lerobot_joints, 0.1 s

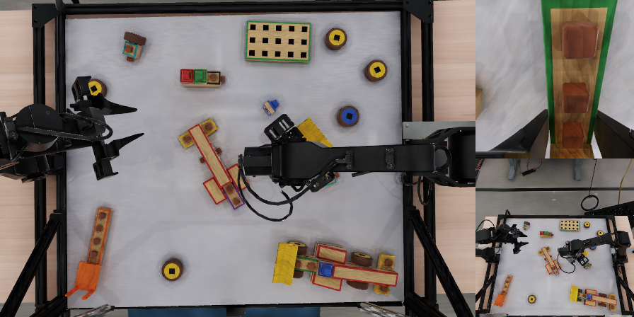R joints 1 111 75 -66 9 -37, 26 -160 43, 15 -20 -97, 79 62 0, 31. L joints 15 48 42 -32 0 0, 73 189 203, 21 -77 -60, 96 26 0, 45. Camera 0 -11 858, 0 0 -100, -1 -100 0
{"right_j1.pos": 0.5, "right_j2.pos": 110.5, "right_j3.pos": 75.2, "right_j4.pos": -66.4, "right_j5.pos": 9.1, "right_j6.pos": -36.5, "right_grip.pos": 39, "left_j1.pos": 15.3, "left_j2.pos": 48.0, "left_j3.pos": 42.3, "left_j4.pos": -32.3, "left_j5.pos": -0.3, "left_j6.pos": -0.2, "left_grip.pos": 56}

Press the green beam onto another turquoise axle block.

{"right_j1.pos": 8.5, "right_j2.pos": 101.2, "right_j3.pos": 69.9, "right_j4.pos": -67.4, "right_j5.pos": 11.4, "right_j6.pos": -51.6, "right_grip.pos": 0, "left_j1.pos": 15.3, "left_j2.pos": 48.0, "left_j3.pos": 42.3, "left_j4.pos": -32.3, "left_j5.pos": -0.3, "left_j6.pos": -0.2, "left_grip.pos": 57}
